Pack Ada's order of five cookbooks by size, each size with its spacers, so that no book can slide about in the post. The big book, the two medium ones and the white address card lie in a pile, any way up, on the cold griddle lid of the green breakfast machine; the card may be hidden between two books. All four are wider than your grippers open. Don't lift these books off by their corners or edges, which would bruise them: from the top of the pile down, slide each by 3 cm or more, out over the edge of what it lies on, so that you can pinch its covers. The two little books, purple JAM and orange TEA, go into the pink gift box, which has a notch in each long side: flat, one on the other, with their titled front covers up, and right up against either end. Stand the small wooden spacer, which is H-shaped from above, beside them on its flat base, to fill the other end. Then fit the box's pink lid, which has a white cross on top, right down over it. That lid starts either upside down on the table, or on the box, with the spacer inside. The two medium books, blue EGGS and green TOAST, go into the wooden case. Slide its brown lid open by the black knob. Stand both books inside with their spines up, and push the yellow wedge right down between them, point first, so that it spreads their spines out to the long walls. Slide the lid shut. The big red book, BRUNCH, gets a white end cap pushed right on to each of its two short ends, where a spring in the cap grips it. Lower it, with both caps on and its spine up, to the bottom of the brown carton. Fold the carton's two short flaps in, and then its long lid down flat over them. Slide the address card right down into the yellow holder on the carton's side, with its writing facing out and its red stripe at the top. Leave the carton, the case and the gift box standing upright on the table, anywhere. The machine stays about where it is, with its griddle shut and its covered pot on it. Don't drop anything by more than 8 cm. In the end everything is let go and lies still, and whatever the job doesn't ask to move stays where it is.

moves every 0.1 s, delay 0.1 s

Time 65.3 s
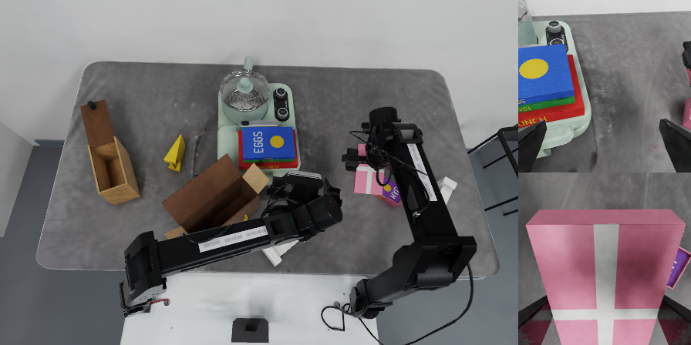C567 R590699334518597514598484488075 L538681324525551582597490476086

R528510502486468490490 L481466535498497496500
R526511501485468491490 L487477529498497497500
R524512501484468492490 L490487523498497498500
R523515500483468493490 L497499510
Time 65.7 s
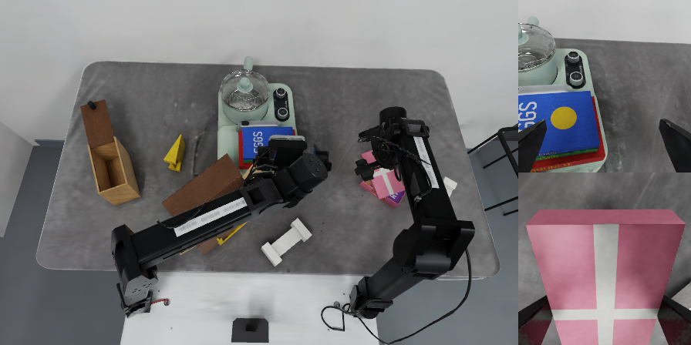C567 R600704333524597503592476531075 L531667338523550584597483483086

R522517500483468494490 L500503501
R521522500484470496490 L503504497498503500500
R519526502485471497490 L503503497
R513531502489480498490 L503503497
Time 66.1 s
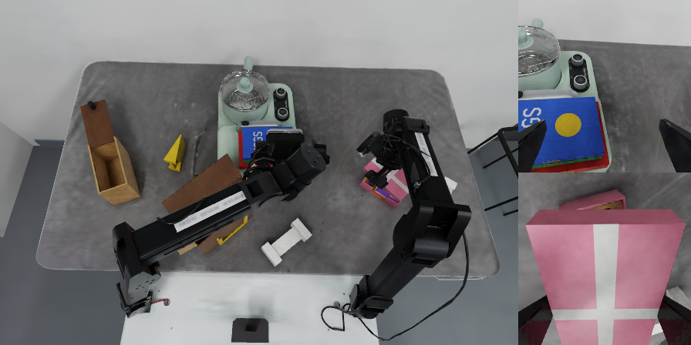C567 R608711333530595493572483567075 L530667340522550583597483485086

R507533501493487499490 L502502498
R503520501497494500490 L502501498
R501507502
hold
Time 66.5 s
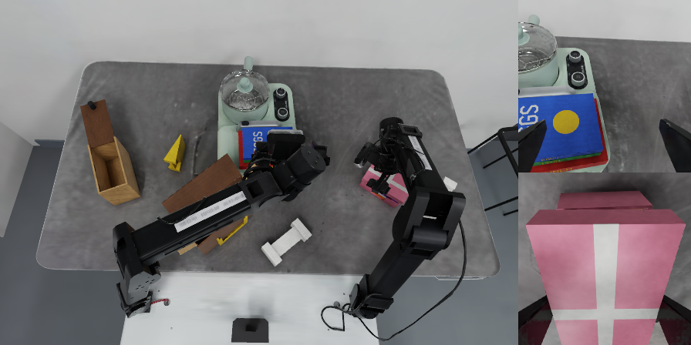C567 R611721333531594489561489578075 L530668340523552582597483483086

hold
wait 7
R500506499
R500513499
R500516499
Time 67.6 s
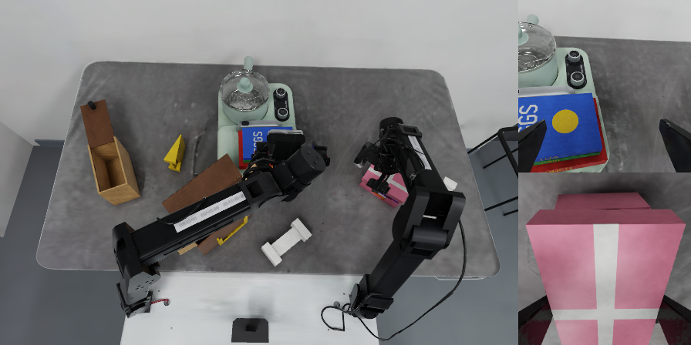C567 R611722333531594489561489579075 L531668340524552582597483483086

R501515499
R502508500
R504503500
R505501500
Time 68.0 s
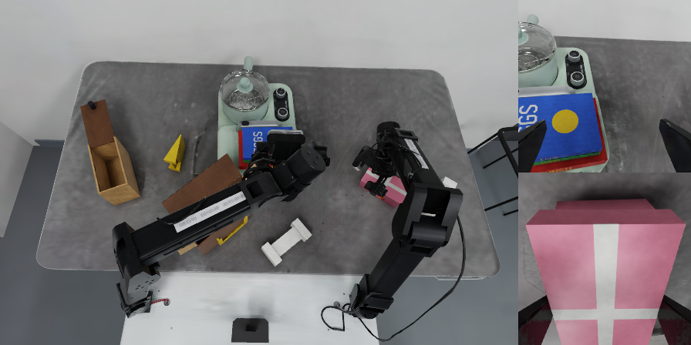C567 R611726333532594489560489579075 L531668340524552582597483483086

R505501500
R504502501500501502490
R503503501499501503490
R502504500498501504490
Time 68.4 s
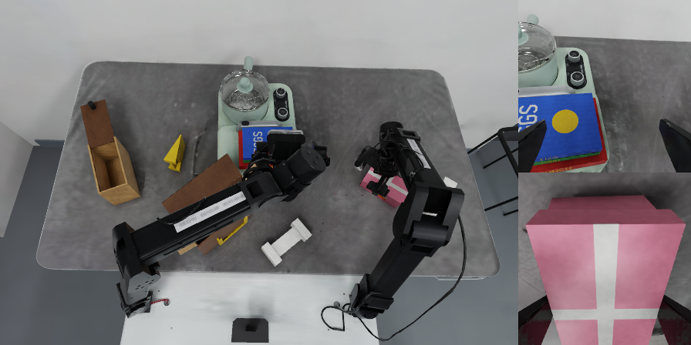C567 R613726333530595489561490579075 L531668340524552582597483483086

R501504500498500505490
R501503499498500505490
R501503499498500505490
R501503500498500505490
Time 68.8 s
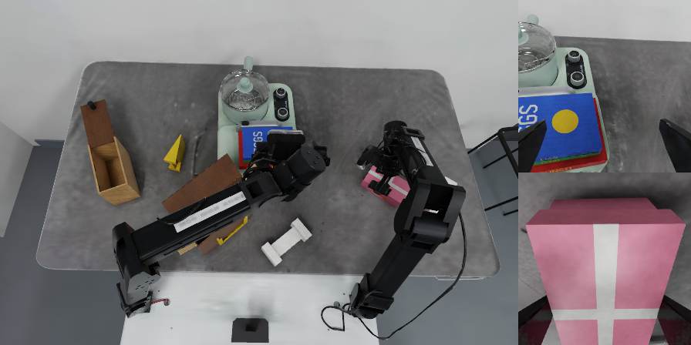C567 R613727333525596487562495579075 L531668340524552582597483483086

R501504500498500505490
R500507500498500503490
R500510500
R499510499
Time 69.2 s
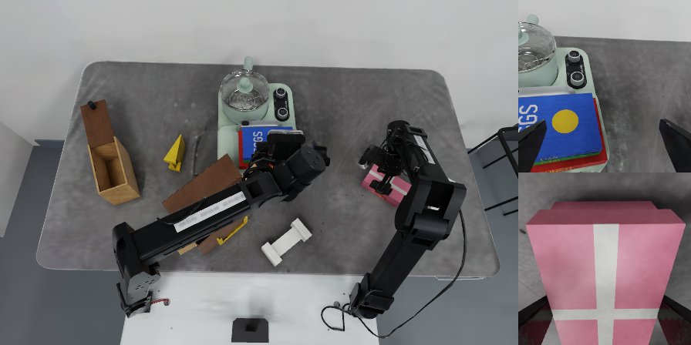C567 R614729333521596484562499579075 L531668340524552582597483483086

R499510499
R499507499
R499504499
R499504499
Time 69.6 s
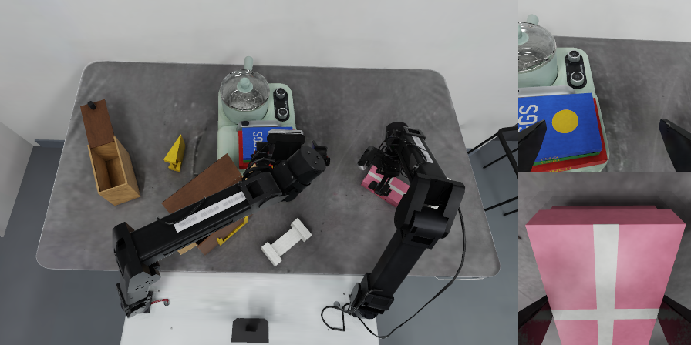C567 R614731333521596484562499579075 L531668340524552582597483483086

R499504499
R499504499
R499503499
R499503499
R499503499
R499502499
R499502499
R499503499
R499502499
R499502499
R499503499
R499502499
R499502499500500501514 L495505508495502499460
R499502499500500501512 L491510514489505498460
R499489499500500501510 L481518521481508496460
R500472500 L474525522475511494460
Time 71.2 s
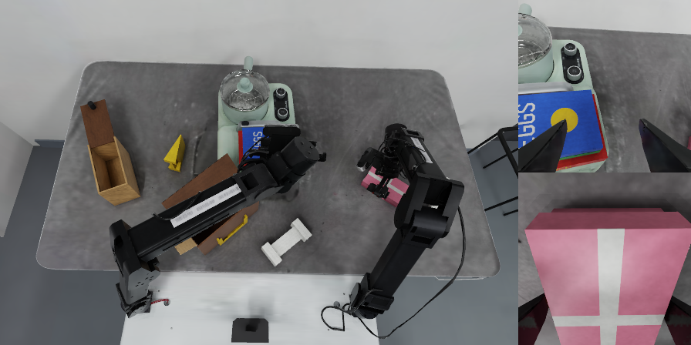C567 R614732333521596484562500579085 L529669343529558576596478480048

R496460501503499501500 L468531516469514492460
R493456502506497502500 L465531511467515491475
R482466507513490506500 L462532506466513489494
R473478513520485509500 L461532502466512487500
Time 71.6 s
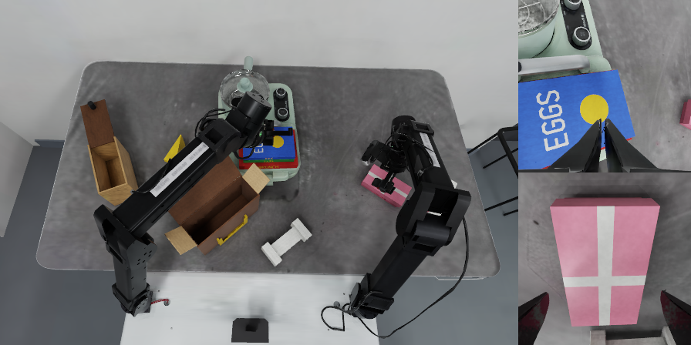C567 R612720334520598490560496580085 L515678352545577545589460479000

R465489520526480511500 L462530501468509485500
R462493525529477511500 L465528500471507484500
R461493527531476510500 L475521499477504486500
R461492528533476509500 L483514499483502488500
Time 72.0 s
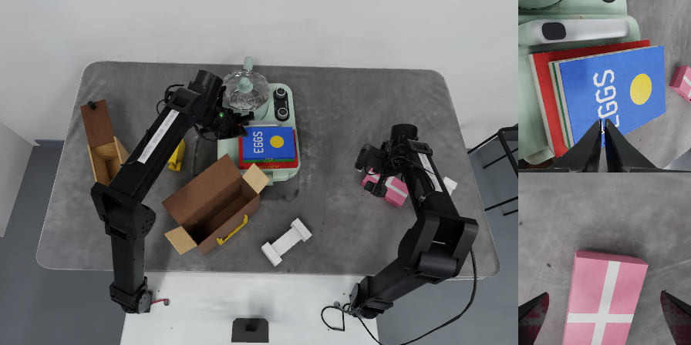C567 R600718339506597523541477588085 L500689356561579510580440493000

R461490526534475508500 L494505497491502493500
R461487524534475508500 L499501497496501496500
R461483521534475507500 L502500497
R460481517534475507500 L501501498
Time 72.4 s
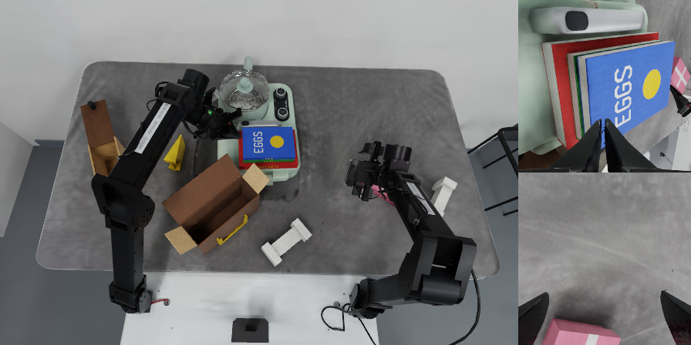C567 R586719346484581557518446582085 L497692356566575501575434499000

R460478512534474507500
R460475509534474507500
R460472505534474508500
R461472501533474508500
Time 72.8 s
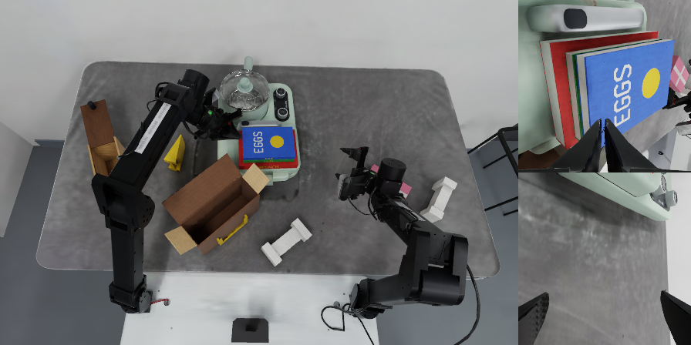C567 R571716349457552574502419559085 L497692356567574500574433499000

R462470500532473508500
R463469499531472509500
R465471501528472508500
R467472503525474507500
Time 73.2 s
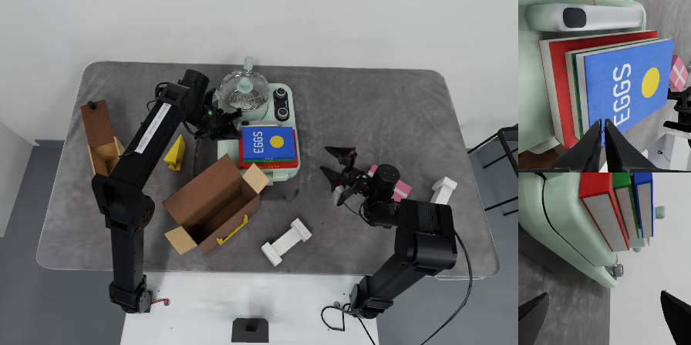C567 R558709350428519567497403525085 L497692355567574500574433499000

R474476504520480505500
R480481502514484504500
R490487502507492502500
R496493501503497501500
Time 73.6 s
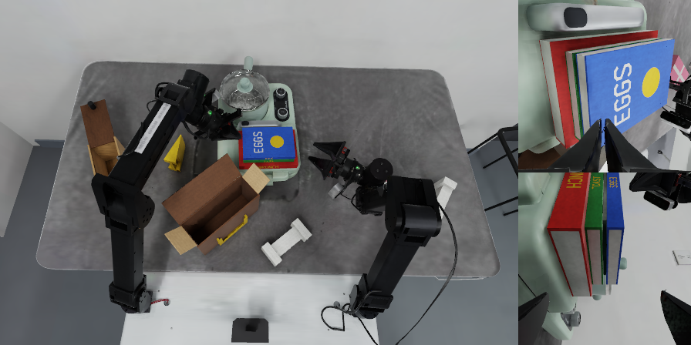C567 R548702352413501549499400501085 L497692355567574500574433499000

R500496501
R500497501
R500497501
R500497502
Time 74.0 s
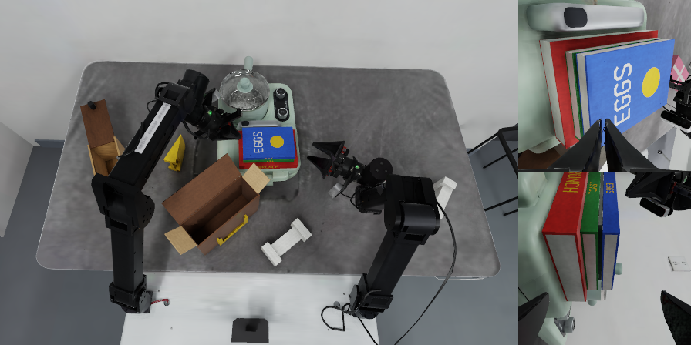C567 R548702352412500548499400499085 L497692355567574500574433499000

R500497501
R500498501
hold
hold
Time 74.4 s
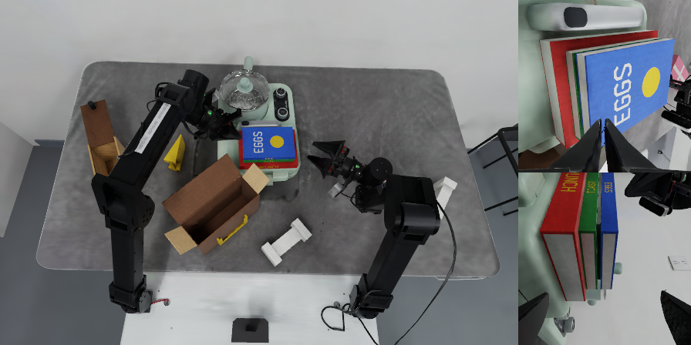C567 R548701352412500548499400499085 L497692355567574500574433499000

R492498505499501501460 L500507499
R484497509499501501460 L500515499
R480498511499501500460 L500516501
R482499511499501500477 L501512503
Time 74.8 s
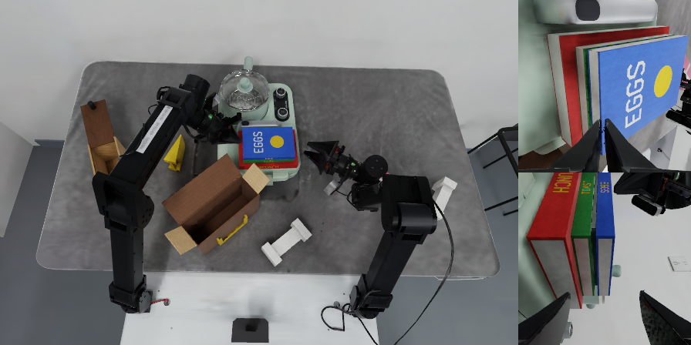C567 R544700354412500548500400500046 L497697354567575498575433501000

R486500509500501500490 L501509503
R489501507 L501507503
R494503505 L501503503
R498503503 L500499503
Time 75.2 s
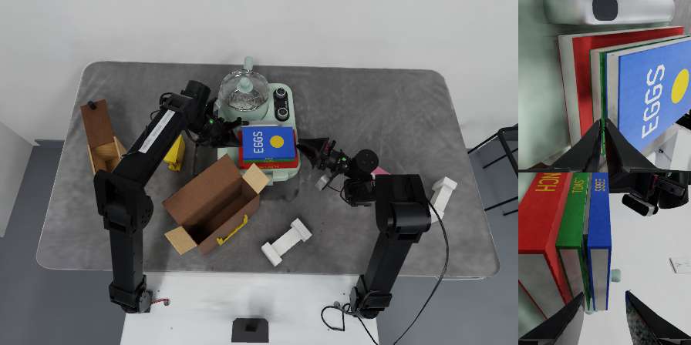C567 R538700357412500548501400500031 L497701354567574498574433501000

R501502501 L508498502
R501502501 L516498502
R501502501 L523498503
R501502501 L524499504
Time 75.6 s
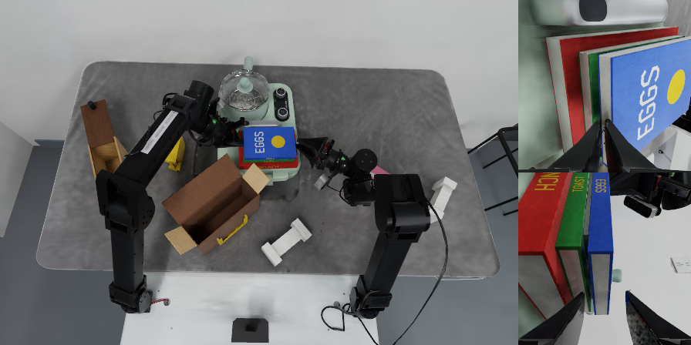C567 R538700357412500548501400501031 L500700354567574499574433499000

R501502501 L519501504
L516500503
L509500503
L505500503
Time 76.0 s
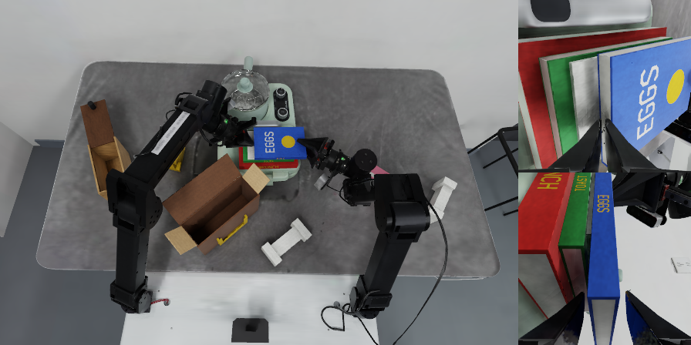C567 R538700357412500548500400500031 L506700354567574499574433500000

L499492503
L497484503
L496479501
L496479500
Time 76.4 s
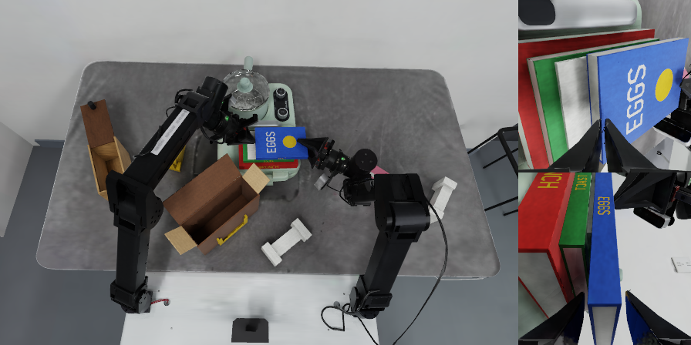C567 R538700357412500548500400500031 L507696355568574500574432499000

L497489500
L498498500
L499503500
L500502501
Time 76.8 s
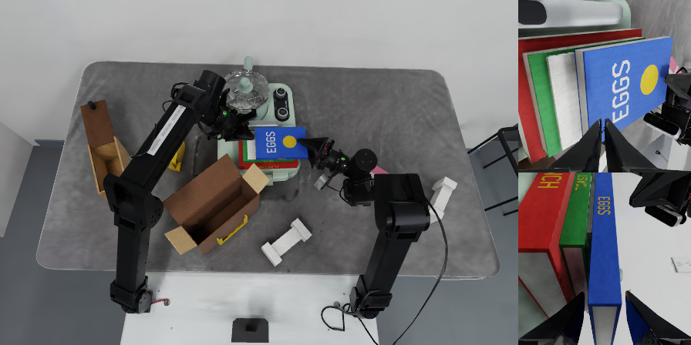C567 R538700357412500548500400500031 L506691355567574500574433499000

hold
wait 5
R500500500500500500470
R500500500500500500470
R500500500500500500485
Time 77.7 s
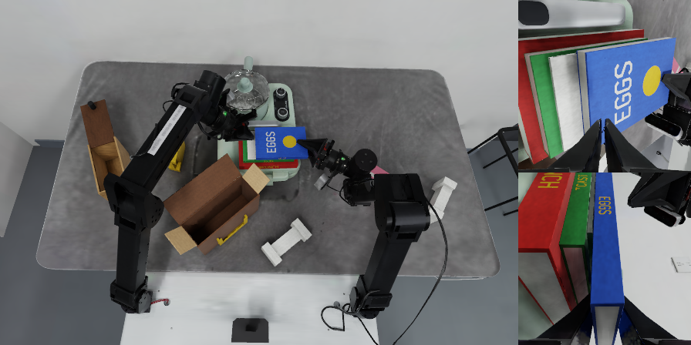C567 R538700357412500548500400501016 L506692355567574500574433500000

R500499500500500500486
R500500499500500500486
R500500500500500500486
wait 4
L491491500499500501529
L483483500500500501529
L473475497501495503520
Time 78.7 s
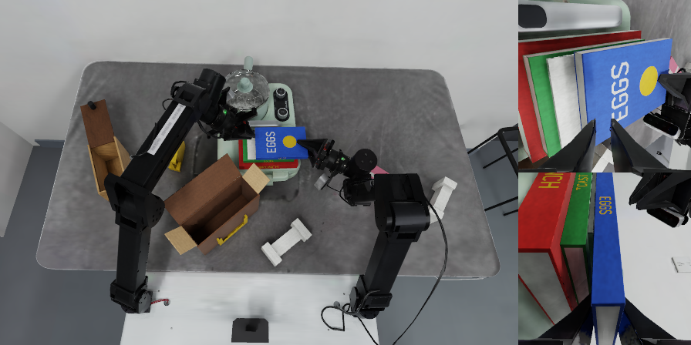C567 R538701357412500548500400501015 L505690355567574500574433499017

L467470497503490504500
L470469497507480505500
L477474497509473505500
L482479500512469501500
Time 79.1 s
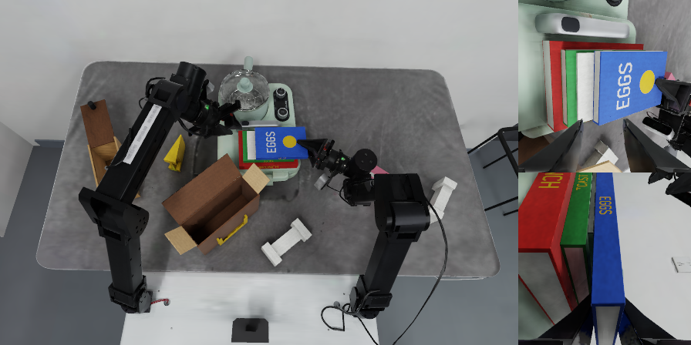C567 R538701357412500548500400501015 L494680354561578516577437508028

L483480501513467498500
R500487499 L482480499514466493500
R500474499 L481480497514466489500
R497453501498501501490 L478480494514468485500
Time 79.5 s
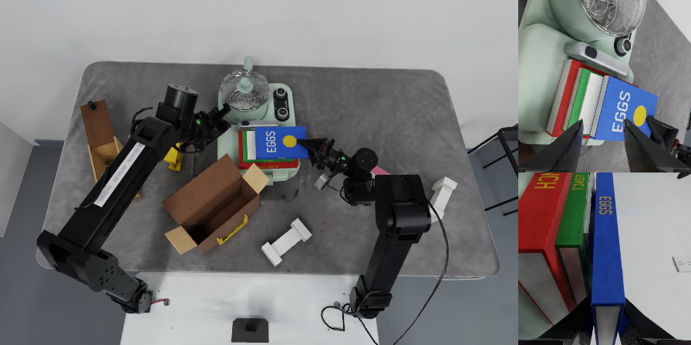C567 R538698357413501548500400501015 L487674352550571550568432528028

R495441503495503501490 L476481492515469482500
R486435504486508503490 L475482490514472481500
R480436505477512505490 L476482489513475481500
R474449501471516505490 L479485491511481484500
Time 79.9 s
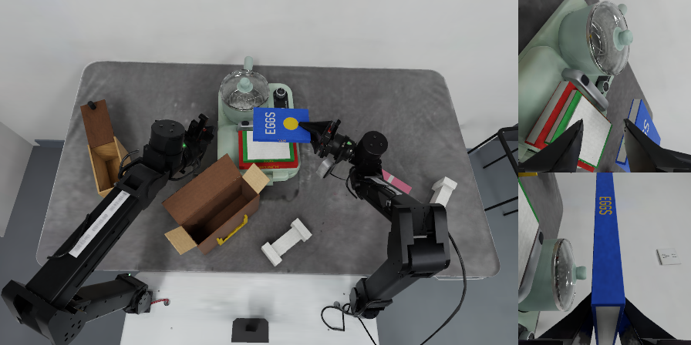C567 R535675359416503554503401510015 L479670347540552576540416537028

R474461498469520503490 L483488492509486487500
R469478492473523499490 L490492496505492492500
R466487488478525494490 L495494499503496496500
R455502490490523492490 L498496500
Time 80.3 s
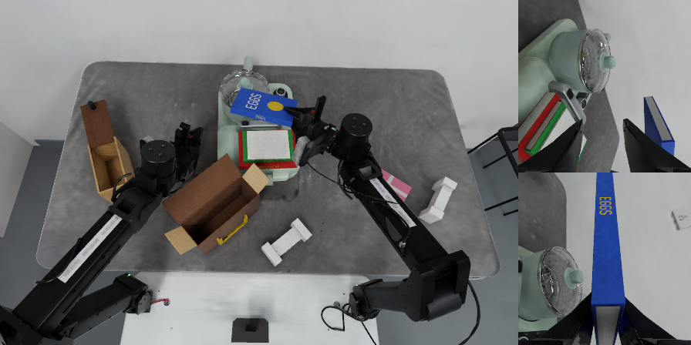C567 R522661357432523570511409540015 L474667345534540585522409534028

R447511496500521491490 L498497499
R445520501505517497490 L498497499
R448520503508514504490 L498497499
R461510503508511509490 L499498500
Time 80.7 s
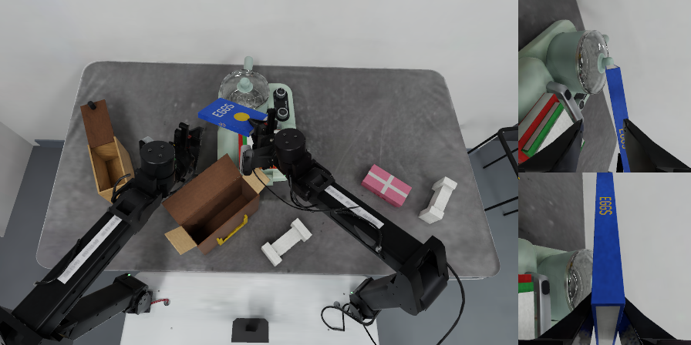C567 R503669355451535580507410543015 L473666345533539586521408534028

R470506500506509512490
R485495501504506510490
R494489501503503507490
R499487502503501505490
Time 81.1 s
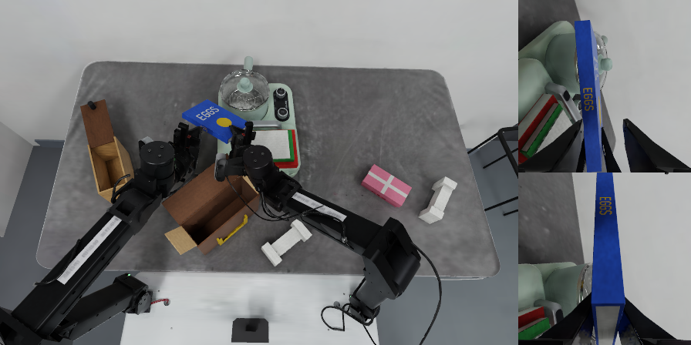C567 R491677355459528587516409537015 L473666345533539586521408533028

R499487502503500505490
R498487501503500505490
R498488501502500504490
R498491500502499503490
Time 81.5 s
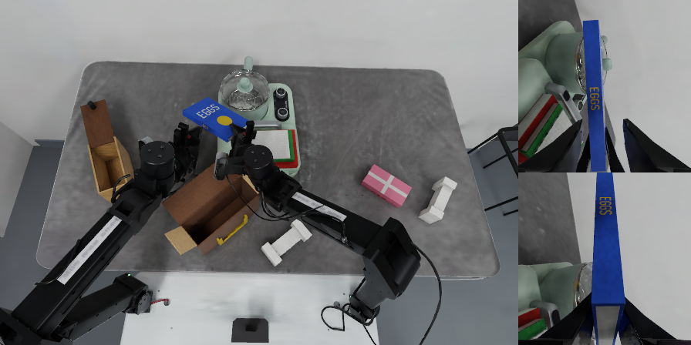C567 R492676356459526588518408536015 L473666345533539586521408533028

R498493500
R498495499
R499497499
hold
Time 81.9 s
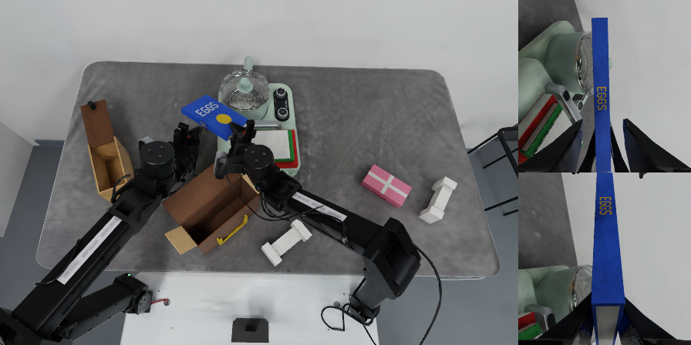C567 R491674356459524588520408534015 L473666345533539586521408533028

hold
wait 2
L502504509
L505507517499500499500
L506509523
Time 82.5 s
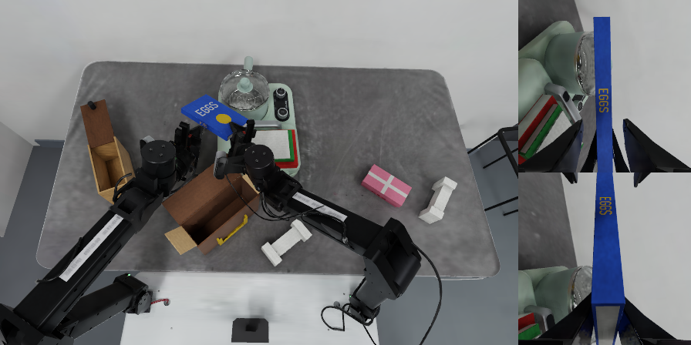C567 R491674356458524588520408534015 L474667347533539586521408534028

L508507523
L507504519
L506503515
L503499508
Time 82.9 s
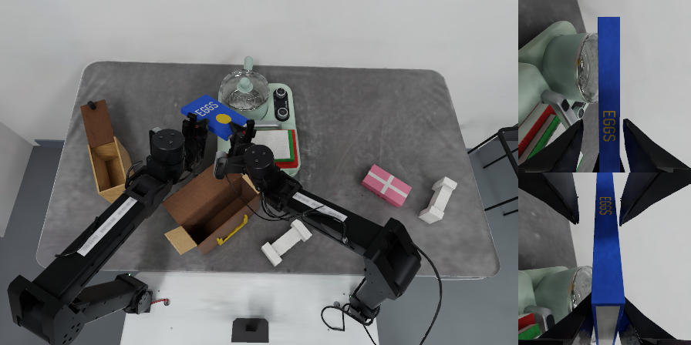C567 R491674356458524588520408534015 L476671354532540586520409535028

L502498503
L501498501
hold
hold
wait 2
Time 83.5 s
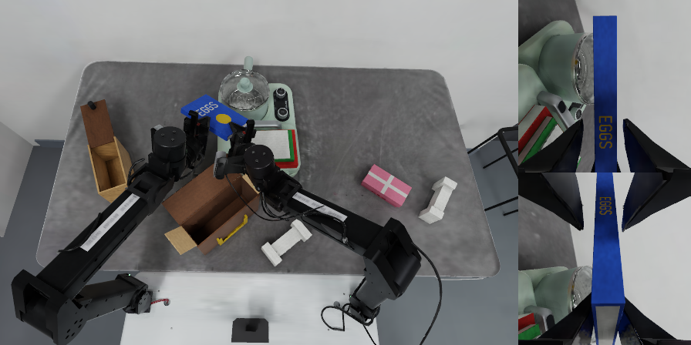C567 R491674356458524588520408534015 L477671355533540586520408535028

hold
hold
hold
L500500500500500500472
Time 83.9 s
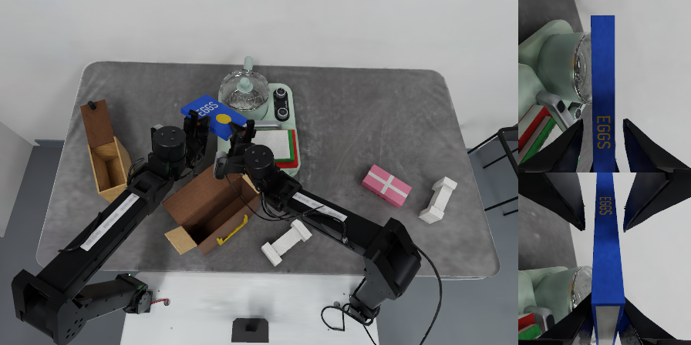C567 R491674356458524588520408534015 L477671356533539586520408534028

L500500500500500500472
L500500500500500500485
L500500500500500500487
L500500500500500500487
L500500500500500500487
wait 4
R500500500500500500517
R500500500500500500517
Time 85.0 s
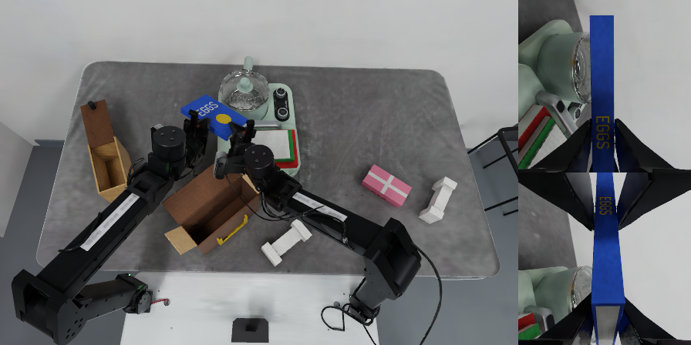C567 R491674356458524588520408534016 L477671356533539586520408534015

R504499493500500500513
R508502487
R512501479
R515500475
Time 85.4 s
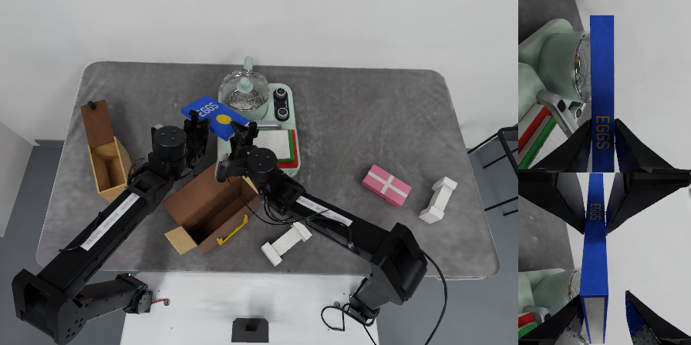C567 R492671352457522588521408533030 L477671356534540585520408535015

R514501477498502498500 L491502504499500505490
R513503481498502498500 L482504507498499510490
R509507490497502498500 L468507511495500518490
R505511497497502498500 L459507512493501524490
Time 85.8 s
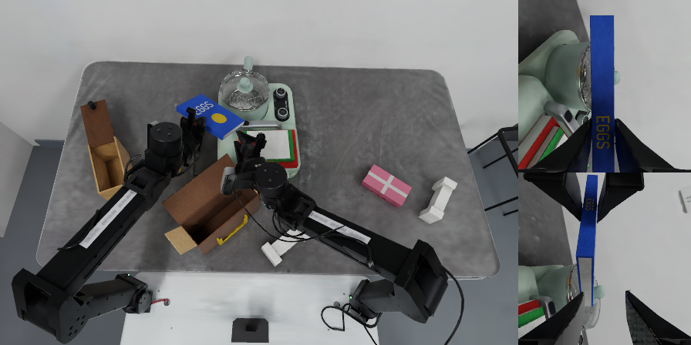C567 R496667344457520588522408532030 L473672358529544585528411536015

R503512500497501498500 L451508509489503528490
R503511500498501498500 L445509506486504530490
R503510500498501498500 L442508499483507530490
R502509500498501498500 L440507493481509529490
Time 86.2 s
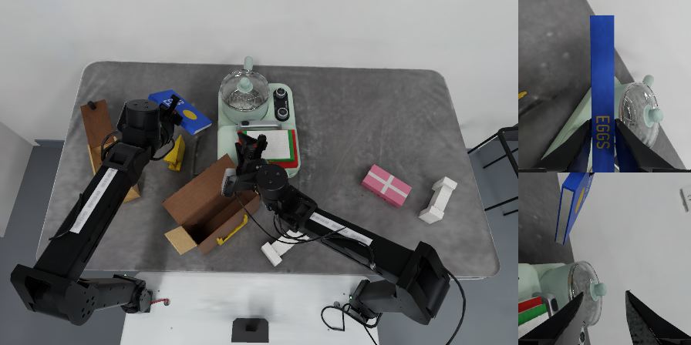C567 R496668343457521588522408533030 L452673363512561578556431545015

R502507501 L439506484479511527490
R502505501 L439505477477512525490
R501504501 L441505468475514522490
R501503501 L442505462473515519490
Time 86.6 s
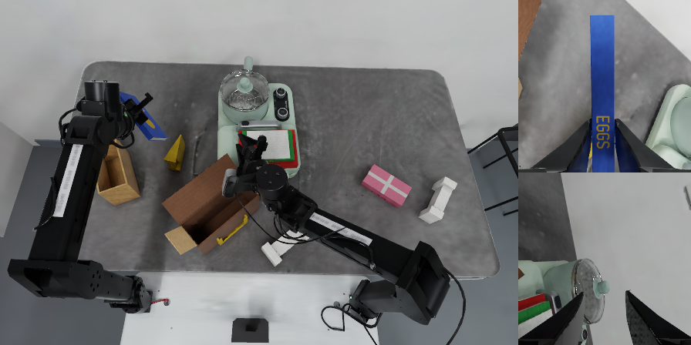C567 R497669343458523588521408534030 L427673360495579561580467550015

L449510456473516514490
L455515454473517510490
L474523467481513505490
L489529481489508501490
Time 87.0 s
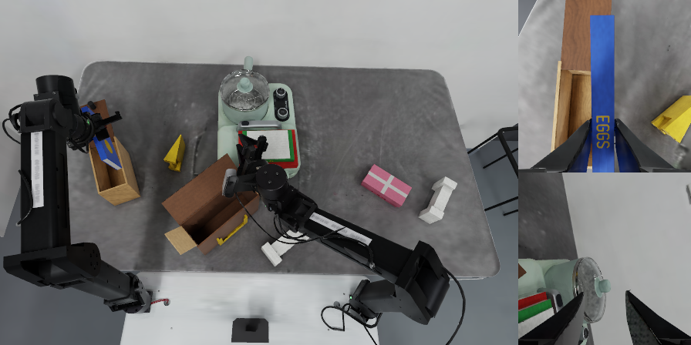C567 R497670343458523588521408534031 L406676346486592536591498541015

L500519493496504499490
L501505499
L502498501
L502500499
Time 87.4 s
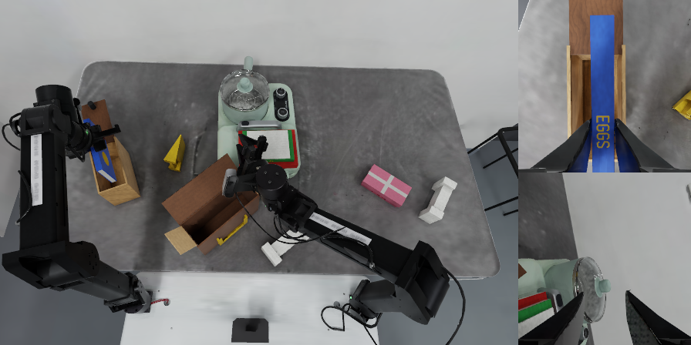C567 R497670343458523588521408534031 L404682343487594531593501536015

L502501499
L501501499
hold
hold
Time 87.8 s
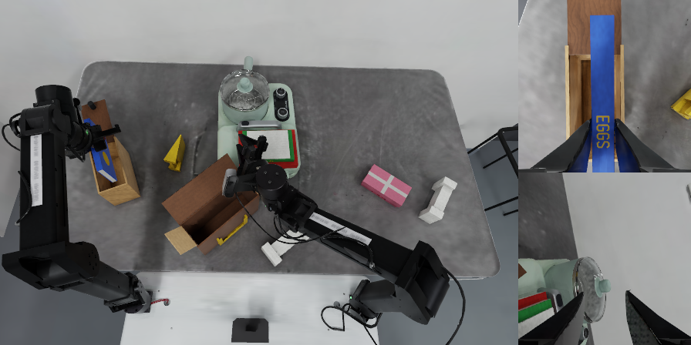C567 R497670343458523588521408534031 L404682343488594531594501535015

hold
L501505499
L501510499
L500513501
L500513502
L500511502
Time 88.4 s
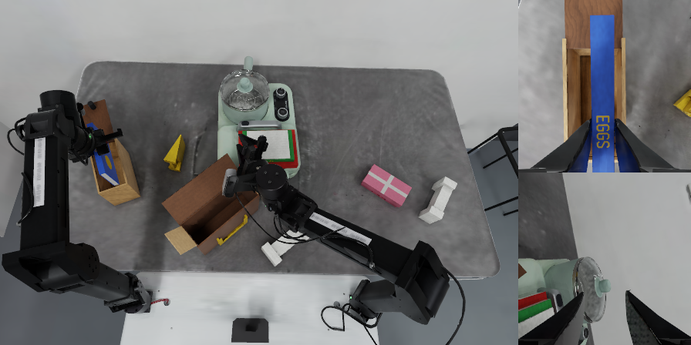C567 R497670343458523588521408534031 L404687342488595530594501535015

L500509502
L500504501
L501501499
L501500498
